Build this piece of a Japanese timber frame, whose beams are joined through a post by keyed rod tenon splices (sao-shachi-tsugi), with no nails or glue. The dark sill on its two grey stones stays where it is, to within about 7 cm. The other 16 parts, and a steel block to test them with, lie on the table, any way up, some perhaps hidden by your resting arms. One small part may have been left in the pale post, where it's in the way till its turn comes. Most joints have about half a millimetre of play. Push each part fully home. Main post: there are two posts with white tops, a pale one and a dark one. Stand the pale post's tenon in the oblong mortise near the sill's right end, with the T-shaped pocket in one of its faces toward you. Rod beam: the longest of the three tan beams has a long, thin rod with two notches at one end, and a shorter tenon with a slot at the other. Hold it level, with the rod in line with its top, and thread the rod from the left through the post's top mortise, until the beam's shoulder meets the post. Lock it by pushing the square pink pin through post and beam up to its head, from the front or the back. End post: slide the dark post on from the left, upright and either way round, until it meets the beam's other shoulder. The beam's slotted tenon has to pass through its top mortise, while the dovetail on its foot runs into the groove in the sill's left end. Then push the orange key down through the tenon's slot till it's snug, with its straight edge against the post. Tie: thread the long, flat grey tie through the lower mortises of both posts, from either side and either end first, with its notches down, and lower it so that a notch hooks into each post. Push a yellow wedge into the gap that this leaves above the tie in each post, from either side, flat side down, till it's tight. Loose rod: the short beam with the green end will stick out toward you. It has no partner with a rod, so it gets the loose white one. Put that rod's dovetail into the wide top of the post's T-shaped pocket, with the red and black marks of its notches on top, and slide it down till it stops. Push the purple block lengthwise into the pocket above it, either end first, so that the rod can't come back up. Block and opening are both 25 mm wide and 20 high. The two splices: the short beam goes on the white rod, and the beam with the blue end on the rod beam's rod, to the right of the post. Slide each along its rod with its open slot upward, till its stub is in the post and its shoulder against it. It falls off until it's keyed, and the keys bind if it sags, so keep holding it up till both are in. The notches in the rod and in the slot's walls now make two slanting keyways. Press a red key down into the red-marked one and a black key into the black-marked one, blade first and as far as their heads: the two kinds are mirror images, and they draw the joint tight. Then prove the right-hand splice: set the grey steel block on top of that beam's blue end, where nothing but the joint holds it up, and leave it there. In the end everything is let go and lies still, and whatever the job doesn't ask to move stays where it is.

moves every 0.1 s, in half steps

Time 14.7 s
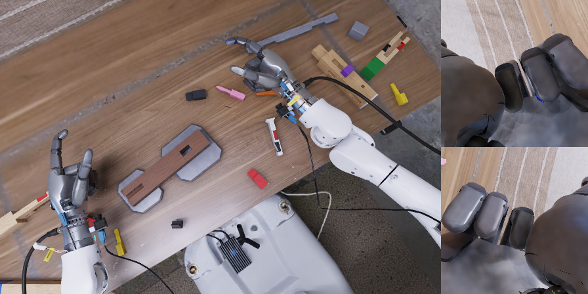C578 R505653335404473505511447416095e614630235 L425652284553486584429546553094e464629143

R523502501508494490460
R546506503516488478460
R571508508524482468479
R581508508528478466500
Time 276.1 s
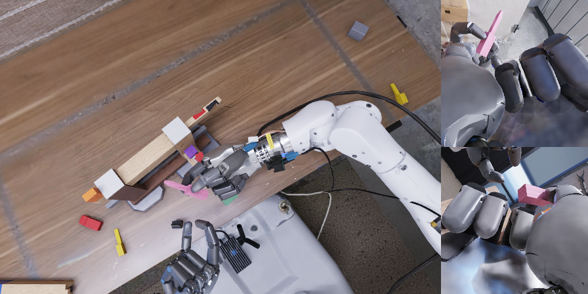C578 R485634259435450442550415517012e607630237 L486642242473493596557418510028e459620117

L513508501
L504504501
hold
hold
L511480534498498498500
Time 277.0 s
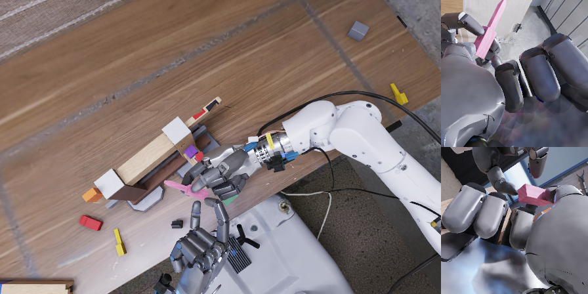C578 R485634259435450442550415517012e607630237 L490638253473495596556418511028e459622122

L500502518
L501502516
L501502514
L501502516
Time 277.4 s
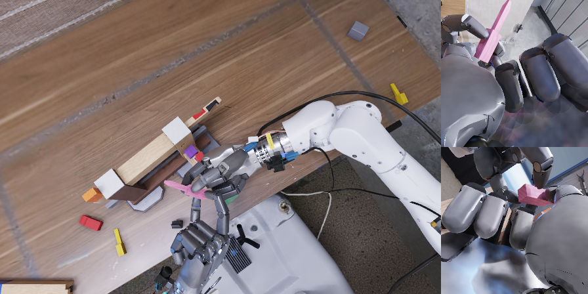C578 R485634259435450442550415517012e607630237 L490638256473495596556418511028e460624124

L501502512
L501500506
hold
L502500500500500500471
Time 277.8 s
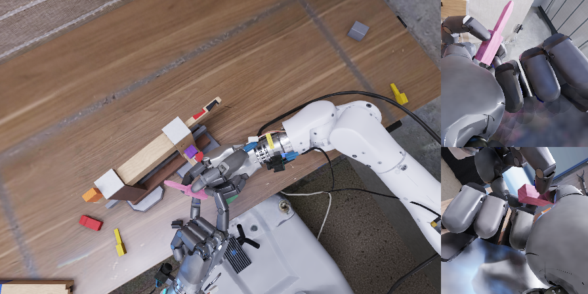C578 R485634259435450442550415517012e607630237 L490638257473494596556418511021e460624125

L502500500500500500471
L502502500500500500488
L502502500500500500488
L502502500500500500488e493496504
Le493496504
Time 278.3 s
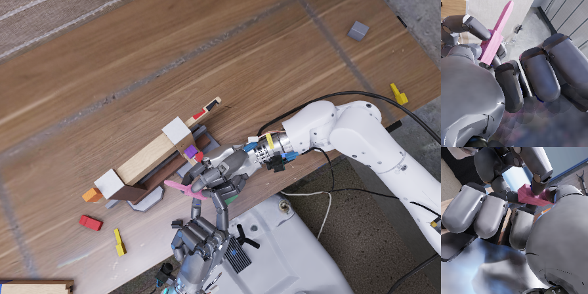C578 R485634259435450442550415517012e607630237 L490638257472494596556418511014e460624125

hold
hold
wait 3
R500500500500500500528
R500500500500500500528
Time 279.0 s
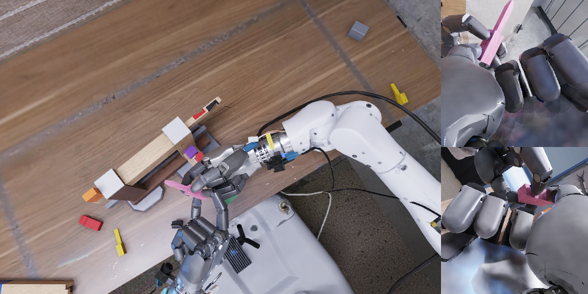C578 R485634259435450442550415517015e607630237 L490638257472494596556418511014e460624126

R500500500500500500521
L496496501
L494496501
L496498501
L496498501
L498496500
L498498500
R510506520
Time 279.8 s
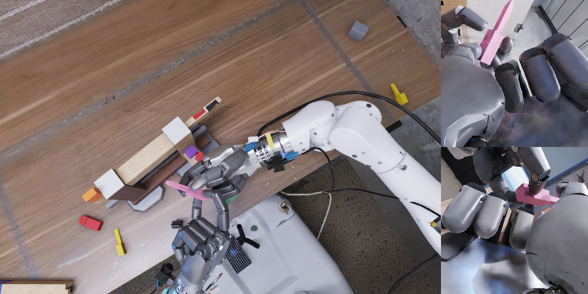C578 R485634259436450442550415518036e607630237 L491638257473494596556418511014e460624125

R521512543
R537504551504502501500
R548488545509504502500
R559456537517512505500 L513500514487504495490
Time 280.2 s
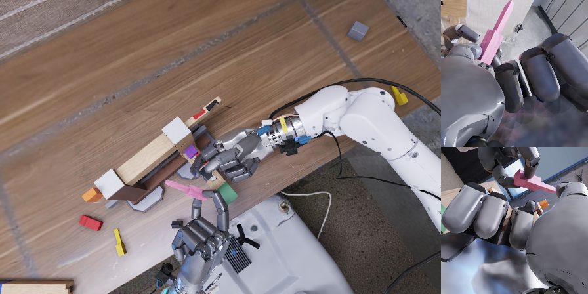C578 R493632268435452442551415512036e612627240 L491639258473497596556418513014e459623125

R567428529524518505500 L526500527473508489490
R559420547528520508500 L540492533467512487490
R546426572532520508500 L544490536464512485490
R524446593530518506500 L544488534465512487490
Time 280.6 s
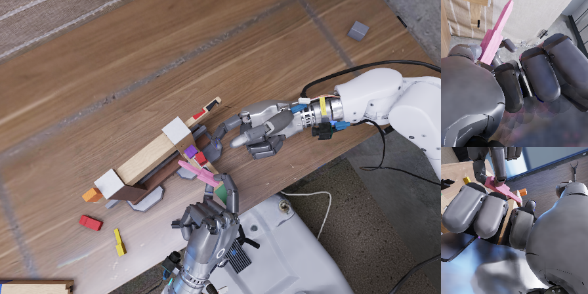C578 R503619279429460442555417489036e620625238 L497640265480523595548418530014e453618126

R508460598526516507500 L541488532467514489490
R496478587517512505500 L540488533469512488490
R491488573511508504500 L538488535469512488490
R490496551507504503500 L540486537469512488490
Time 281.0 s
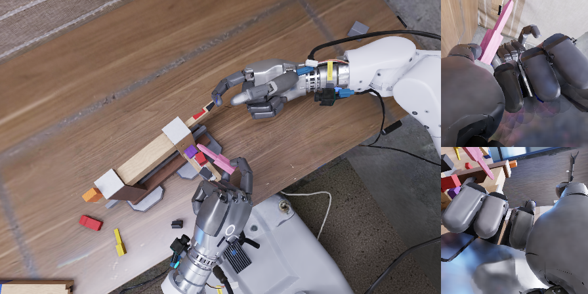C578 R502614296426465443557422475036e617622244 L505640271491548587543423547014e447613131

R493500536504504501500 L534484538471512490490
R495500517 L539482541469512488490
R497500505 L540484543467512489490
L535480540474510491490
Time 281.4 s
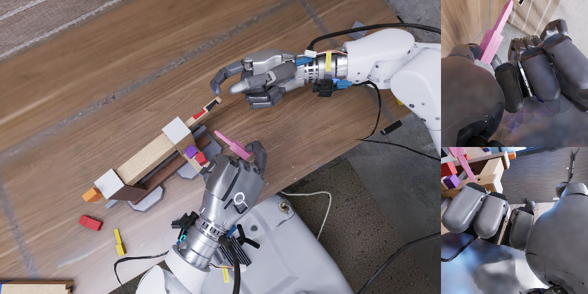C578 R502614299425465444556422473036e616621246 L513640278503568573540432562014e444611141

L526484535480508492490
L517490523485506495490
L510494516489504498490
L504496509
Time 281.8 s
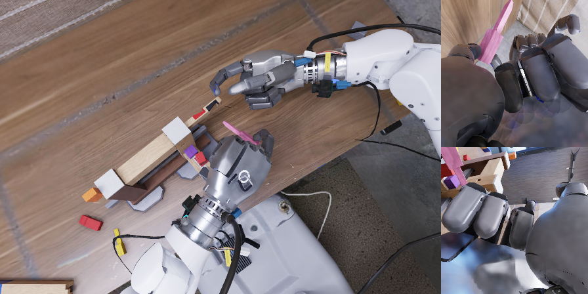C578 R502614299425465444556422473036e616621246 L516638282508575565540438567014e444610149

L503498505
hold
hold
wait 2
L489508488494504509490
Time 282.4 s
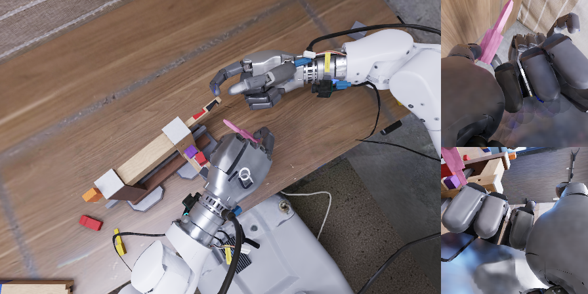C578 R502614299425465444556422473036e616621246 L516638282508576564541439568014e443609150

L477514476488508519490
L461516469486512530490
L452516465483514536490
L442518459478516543490
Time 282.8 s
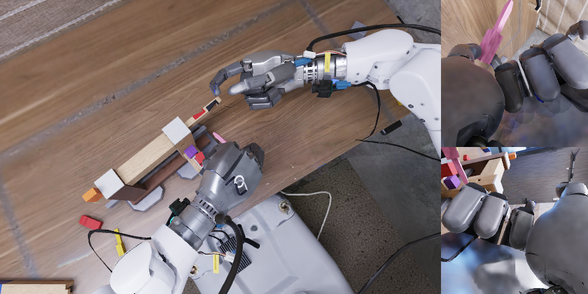C578 R502614299425465444556422473036e616621246 L510643276498583556555454570014e439603151

L439520453477518548490
L443516461478516543490
L448514466482514539490
L458508484487510527490
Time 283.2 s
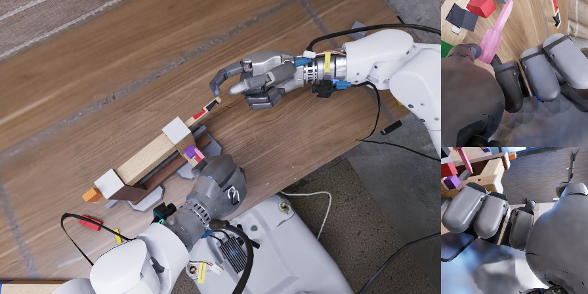C578 R502614299425465444556422473036e616621246 L498648266476588542573488567014e434593156

L469504498492508518490
L478502505494504511490
L484502503496502509490
L494502499
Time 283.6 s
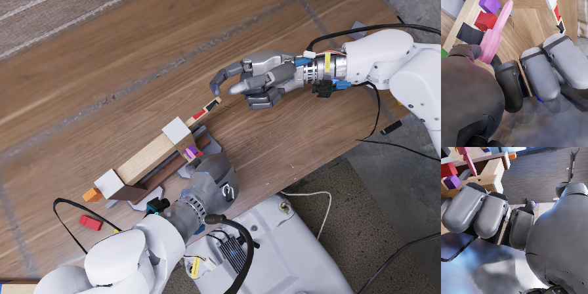C578 R502614299425465444556422473036e616621246 L494649266470587539576497565014e434590160

hold
hold
hold
L497500505504500499490
L494502509506500499490
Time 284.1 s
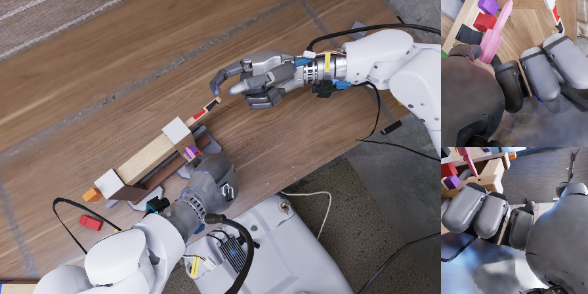C578 R502614299425465444556422473036e616621246 L493649267470586541576496565014e434590160

L493502508
L496502503
hold
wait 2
L495498503504500501490
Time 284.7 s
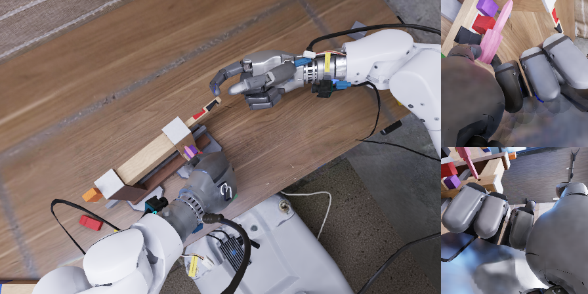C578 R502614299425465444556422473036e616621246 L493649267470586541576495565014e434590160

L493498504
L496500501
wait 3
L498500502
L497500505
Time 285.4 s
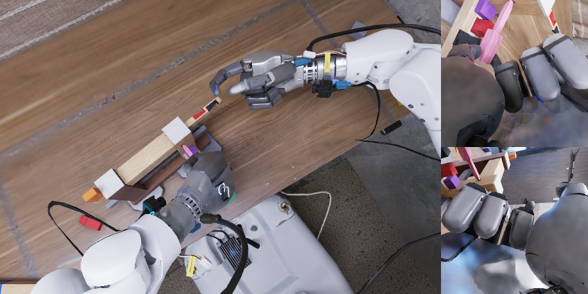C578 R502614299425465444556422473036e616621246 L492649268470585543576494565014e434590159

L495498507
L495498507
L495496507502498500490
L495496505
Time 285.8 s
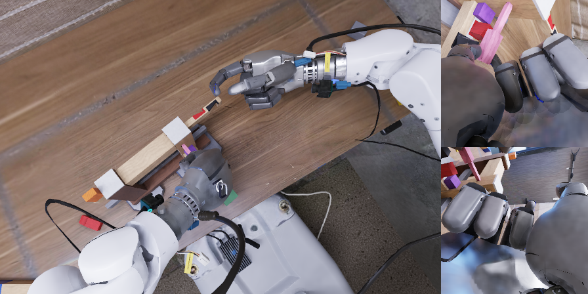C578 R502614299425465444556422473036e616621246 L491649269470585543576494565014e434590159

L493498506
L489498506
L489498508
L491498508
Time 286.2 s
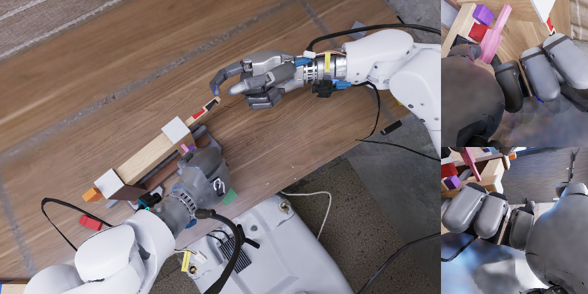C578 R502614299425465444556422473036e616621246 L490649270470585543576493565014e434590160

L491498508
L491498508
L491498508
L491498508
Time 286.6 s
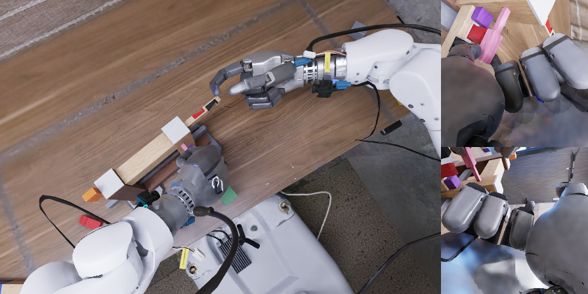C578 R502614299425465444556422473036e616621246 L490649271470585543576494565014e434590160

L491498508
L491498508
L488498511
L487498515
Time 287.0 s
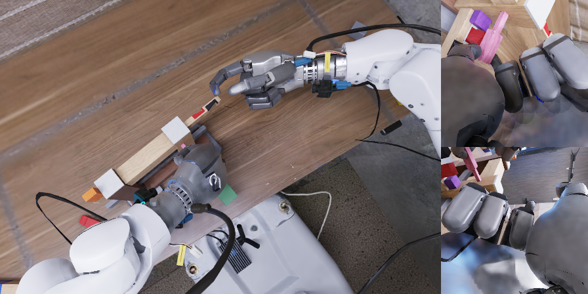C578 R502614299425465444556422473036e616621246 L488649272470585543576494565014e434590161

L487498515
L488498513
L488496513
L488496513
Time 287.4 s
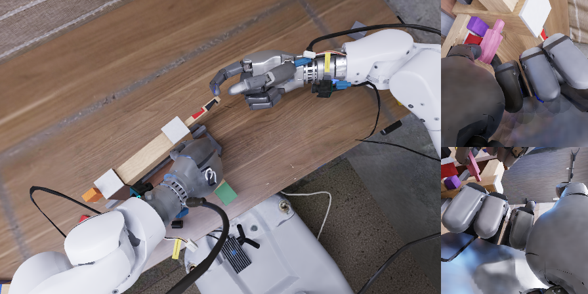C578 R502614299425465444556422473036e616621246 L487649274470585543576494565014e434589162

L488498513
L486498513
L490498510
L492498510
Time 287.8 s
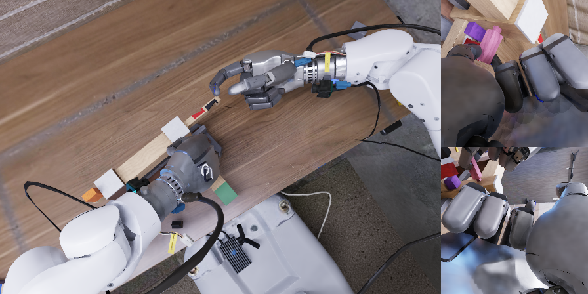C578 R502614299425465444556422473036e616621246 L485649276470585543575494565014e434589164

L491498508
L493498508
L493498506
L495498505
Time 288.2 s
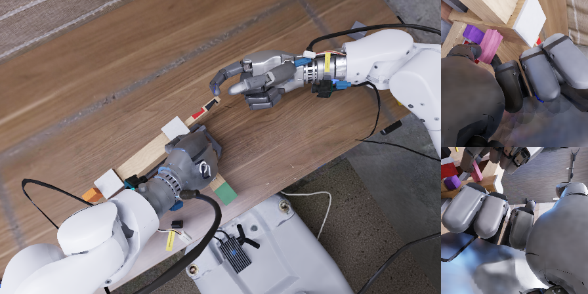C578 R502614299425465444556422473036e616621246 L484649277470585543575494565014e435589164

L493498506
L493498508
L493496508
L491496506
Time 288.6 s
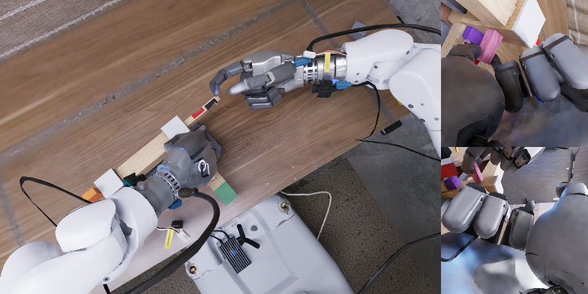C578 R502614299425465444556422473036e616621246 L484649277470585543576494565014e435589165

L489496506500498502490
L489496506
L489496506
L489496506
L500500500500500500490
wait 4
R503524514502510491506 L498500500500500500526
R504550528502520481506 L498500500500500500526
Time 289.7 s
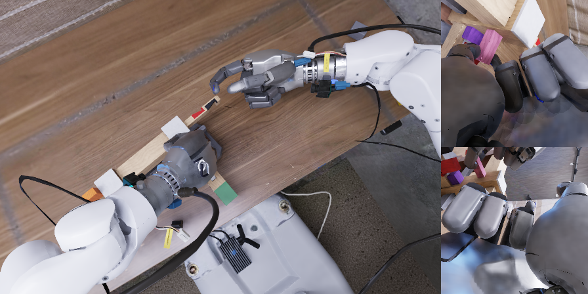C578 R502618301421469447551420469039e616622245 L484648278470585543576494565024e435588165

R511566532503524477500 L498500500500500500520
R515566532503524477500
R523568532505526476500 L506484491
R527568531505526476500 L513466483
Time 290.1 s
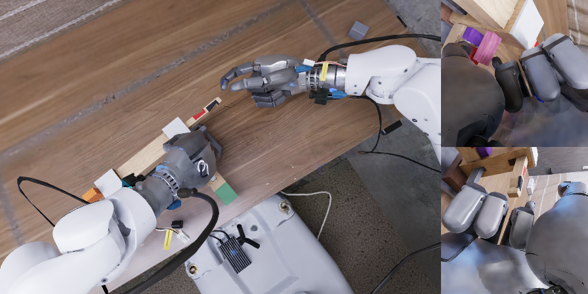C578 R505632309408486463530414459041e619624241 L484647276470586542575494565036e434588165

R535568531505524474500 L516454480
R541568530505524474500 L513454483
R547566531505526476500 L509464486
R551564528505524476500 L508472488
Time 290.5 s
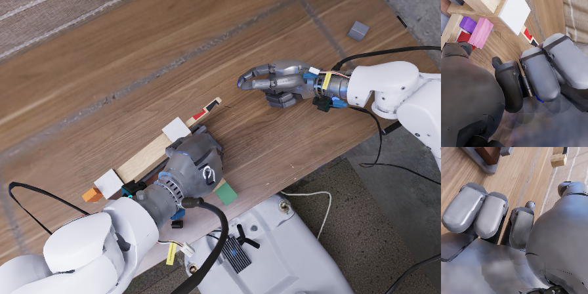C578 R513646315402504480506412452041e621627235 L487640273470586542576494565036e433585163

R563566528507526474500 L505484493
R570566530508526472500 L504490497
R581568526508528470500 L502494498
R591564526510528469500 L502496500
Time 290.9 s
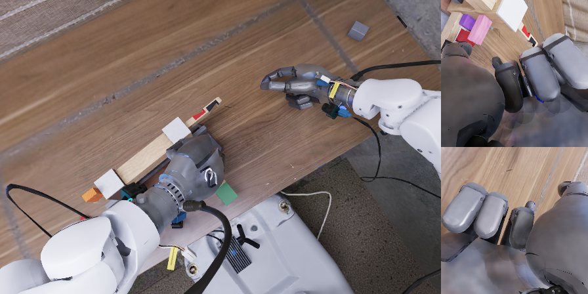C578 R528660322403525500478417448041e623629229 L487638272470586543576494565036e433585162

R601560522510528469500
R605556521510528467500
R610548516511528467500
R611542512512526469500
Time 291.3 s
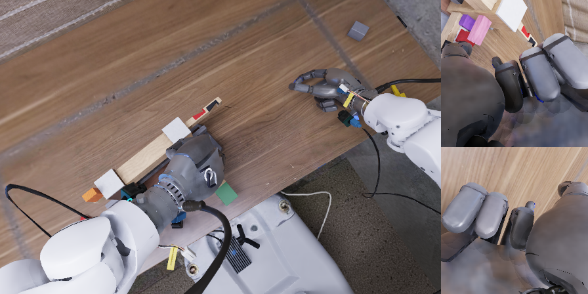C578 R549671327414546522450430449041e625631221 L487638273470585543576494565036e433584162

R613536505512526469500
R617532504512526469500
R618522500512524469500
R622518495511524467500
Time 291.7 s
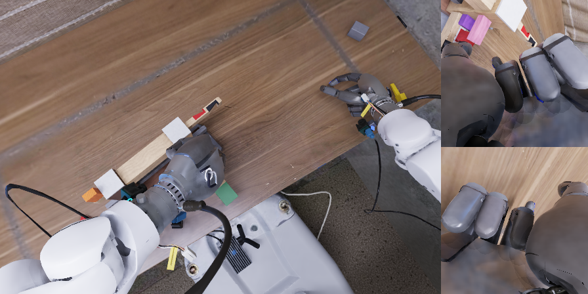C578 R574677329432561541427449455041e628632212 L487638273470585543576494565036e433584162

R621510491511524467500
R618506488512524469500
R619498483514524468500
R620494479513522467500e520494459
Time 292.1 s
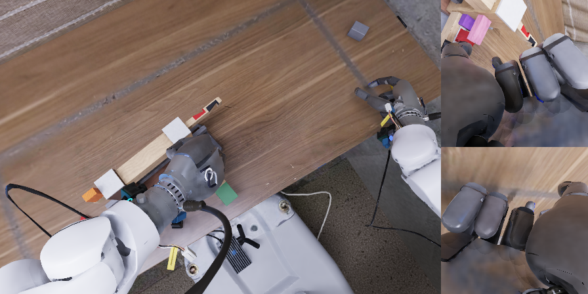C578 R598677327457569558410473465041e630633204 L487638273470585543576494565036e433584162

R615490476511520467500e521492463
R613484474512520469500
R587490478511516475500
R563502479508512482500
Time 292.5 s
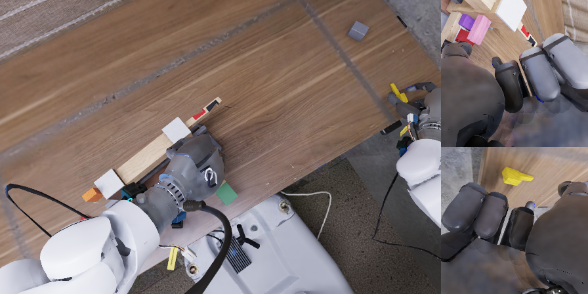C578 R618675323479570568403494476041e632632198 L487638273470585543576494565036e433584162

R540506486503508487500
R529508490500506492500
R515504495
R505502497
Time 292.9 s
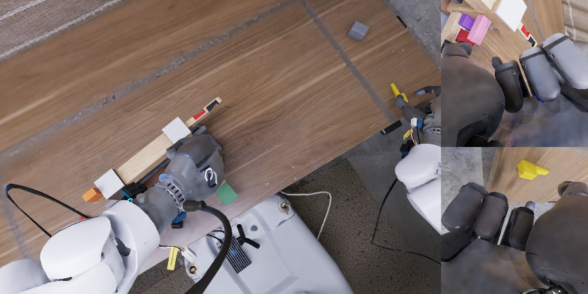C578 R622676321484570569402499479041e632632195 L487638273470585543576494565036e433584162

hold
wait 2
R518524508502496500500
R534548515502492500500
R546564513498492498500
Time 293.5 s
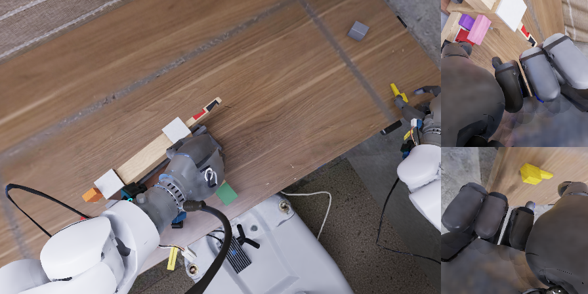C578 R625681323481569570403499475041e634631195 L487638273470585543576494565036e433584162

R528558515498496498489
R510554516500500498489
R497538513500500498495
R495522505
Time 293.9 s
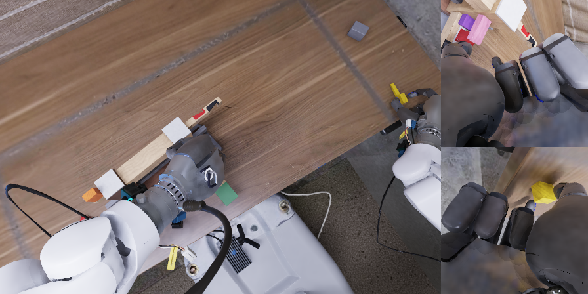C578 R628690326482570569403500474032e634631197 L487638273470585543576494565036e433584162

R498508502500500500469
R498502502500500500469
R498502500500500500492
R498502500500500500492
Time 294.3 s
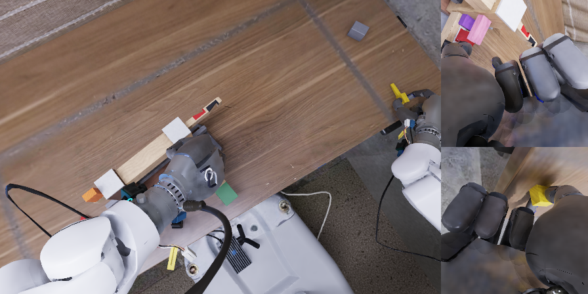C578 R628690326482570569403500475011e634631197 L487638273470585543576494565036e433584162

R498502498500500500492
R498478500
R498456500
R498438502
R503436504
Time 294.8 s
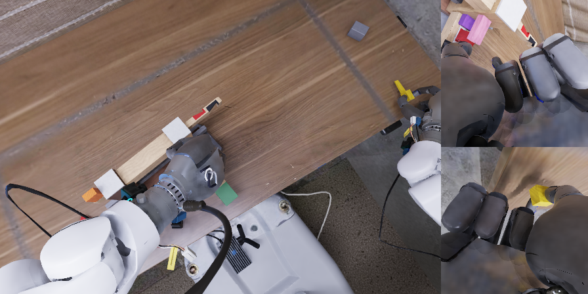C578 R627683326482570569403500475011e635630197 L487638273470585543576494565036e433584162

R500460502
R502484502
hold
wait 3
R461484492502488508492 L460500474
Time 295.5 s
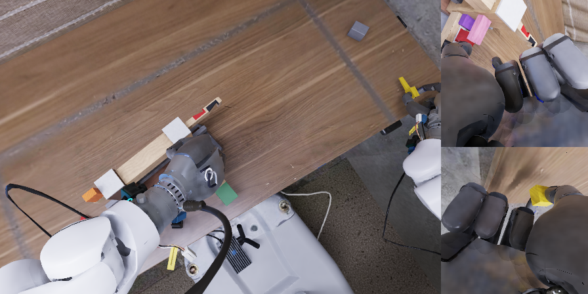C578 R626679326480570569404499473011e637629196 L487638272471586543576493565036e432584161

R421470482503476516492 L422500449
R397458477506470519492 L389504437
R392458474506468519492 L388504434
R390460470504466518492 L404504440
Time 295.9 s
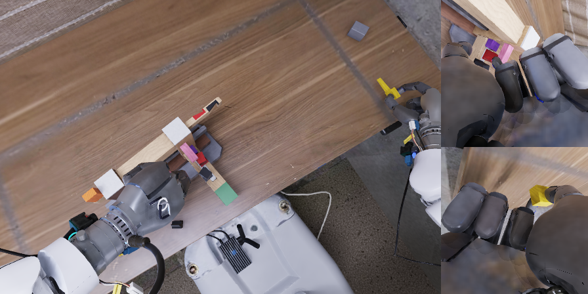C578 R607672321458564565412489454011e642626191 L469637261471585543576493564036e429579147

R391462470503466516492 L418504450
R390462470505466513492 L443504463
R390464470505466513492 L455504473
R385462469504464511492e516486499 L479504486
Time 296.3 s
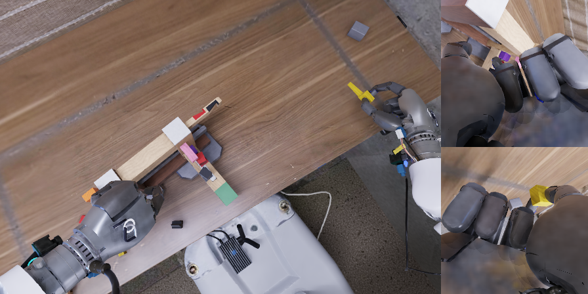C578 R585664316438557554427483434011e648621190 L459637254471585543576494565036e429575139

R385460469504462511492e516488507 L491504494
R381458468504460509492 L498502498
R381458470506460507492
R379458470505460505492 Le504514499
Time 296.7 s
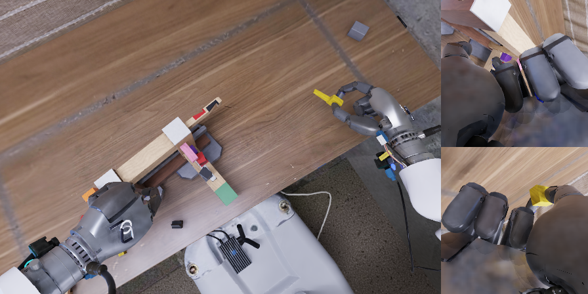C578 R562656310422551536448481416011e651618195 L458637254470585543576494565036e429575139

R377458469507460503492 Le504516499
R377454471507458503492
R377456469506458501492
R380454472507460496492e481504574
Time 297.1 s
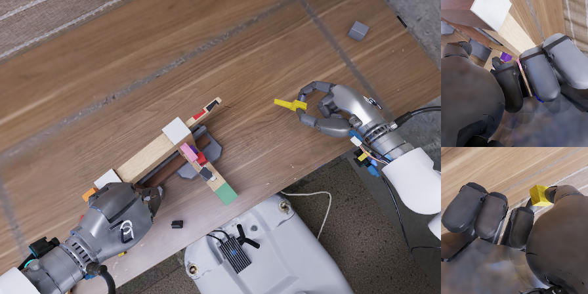C578 R538647304415550515474485405011e651616208 L458638254471585543576494565036e429576139

R377454471509460496492e472506581
R375452471509462494492
R375454471511462492492
R375454471510462490492
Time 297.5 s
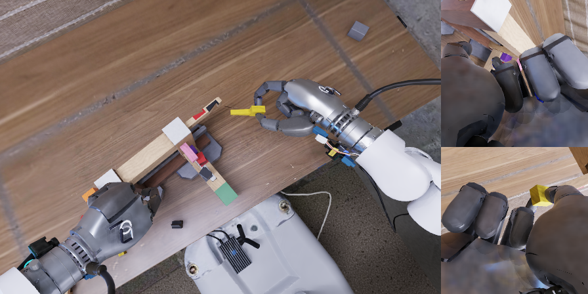C578 R514638298416555495500492400011e644616227 L458638254470585543576494565036e429577139

R377456469510464488492
R377456471511466485492 Le502514500
R375454469513466483492 Le504514499
R377462471512466481492
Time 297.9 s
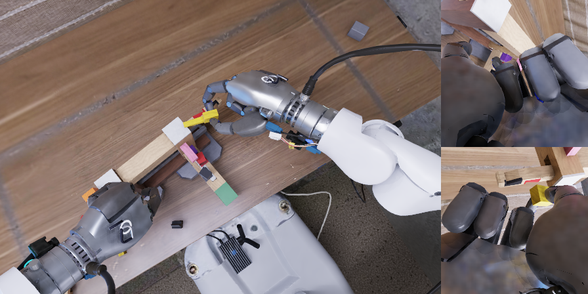C578 R491630293426565481524498403011e629614247 L458638254470585543576494565036e430578139

R377472469512468481492
R425502481508482488492e427498542
R469528490503492495492
R496542499
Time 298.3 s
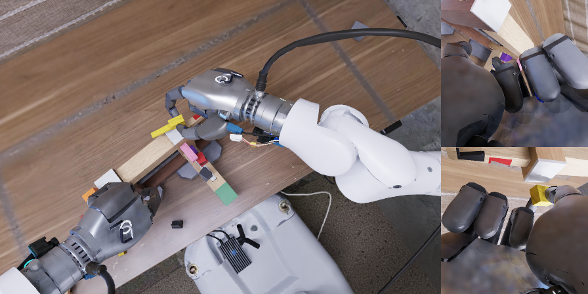C578 R478630290433571476534501406011e617613255 L458637254470585543576494565036e430578139

R498532498
R496518499
R497514496
R498508498 Le502512500
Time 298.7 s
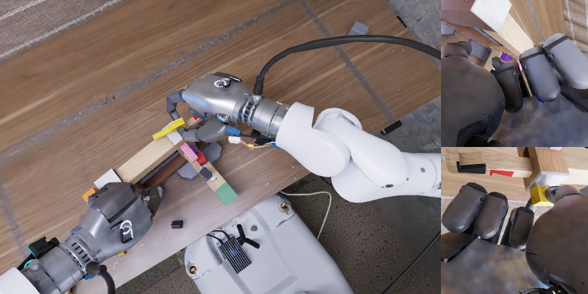C578 R478633290433571476534501406011e617614254 L458638254470585543576494565036e430579139

R498506498 Le502512500
hold
hold
hold
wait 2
